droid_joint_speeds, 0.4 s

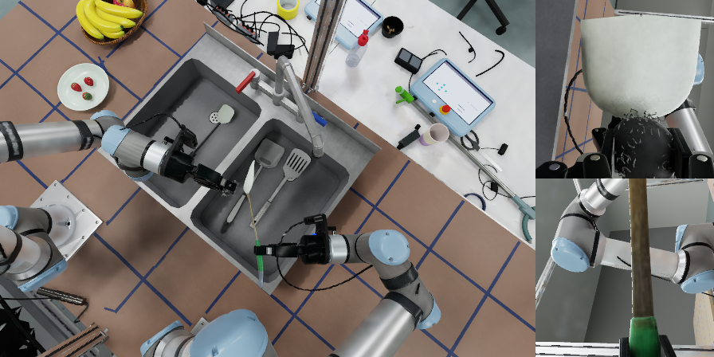R joints 69 -53 78 -13 -61 -94, 430 -249 293, -62 76 19, -15 12 -98, 22. L joints -100 -115 -117 32 29 -78, 504 -92 304, 30 -94 -16, 14 -13 98, 40. Camera 492 -229 976, 13 12 -98, 64 -77 -1

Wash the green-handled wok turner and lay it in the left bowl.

[0.00, 0.00, 0.00, 0.00, 0.00, 0.00, 1.00, -0.07, -0.09, 0.11, -0.02, 0.01, -0.01, 1.00]
